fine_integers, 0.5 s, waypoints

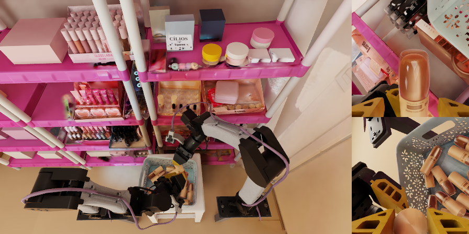R 166 -15 -3, -45 62 -64, 71 -19 -68, 26. L 112 -23 -23, 71 -59 -37, 18 67 -72, 44. Camera -101 -27 742, 55 1 -84, -1 -100 -2
16597,-1487,-265,-19326,-11909,717,2638,11184,-2337,-2263,-2035,20873,-10127,4387

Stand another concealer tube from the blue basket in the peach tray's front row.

22796,-379,-2594,-20823,-14702,-3993,1334,11407,-801,-4654,-7477,22082,-11398,3494
